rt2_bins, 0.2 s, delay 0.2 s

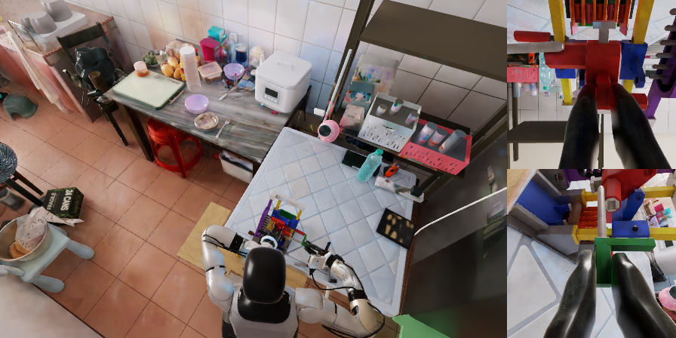R 236 -173 148, 64 69 -34, 61 -20 76, 12. L 279 -48 181, 80 -32 -50, 39 92 2, 10. Camera -139 36 1199, 57 3 -82, 8 -100 2

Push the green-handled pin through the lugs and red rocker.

0 131 129 130 127 125 127 255 129 129 128 128 126 130 255
